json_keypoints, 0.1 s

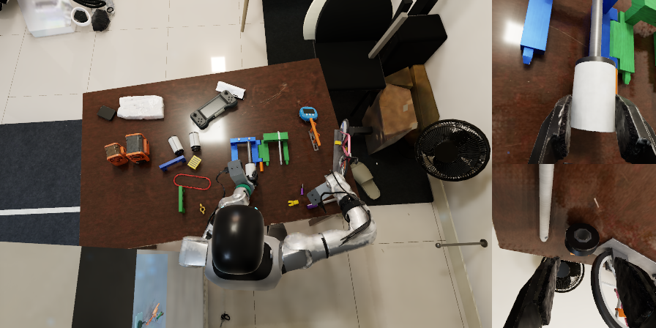R 251 -343 58, 16 -33 -93, 90 44 0, 50. L 299 -13 45, 74 -21 -64, 6 -92 38, 40. Camera 1 -12 1078, 31 2 -95, 1 -100 -1
{"right": {"points": [231.5, -303.4, 170.1, 219.1, -358.2, 58.4, 282.1, -327.4, 58.3]}, "left": {"points": [209.5, 12.3, 121.1, 300.5, -40.8, 56.4, 296.7, 14.1, 33.4]}}

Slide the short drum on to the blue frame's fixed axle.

{"right": {"points": [231.5, -303.3, 170.1, 219.5, -357.9, 58.4, 281.8, -327.3, 58.3]}, "left": {"points": [214.7, 12.7, 120.9, 305.7, -36.4, 54.6, 302.0, 11.7, 34.5]}}
